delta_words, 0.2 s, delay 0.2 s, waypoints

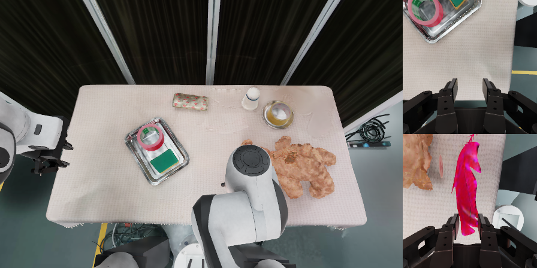R 109 720 67, 6 99 -11, 11 -12 -99, 27. L -380 573 164, -1 100 0, -2 0 -100, 38. Camera 846, -1 93 36, 100 1 0

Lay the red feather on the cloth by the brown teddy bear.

R right 16 down 88 near 14 tipnear 1 cw 2 close 13 L tipaway 0 open 1
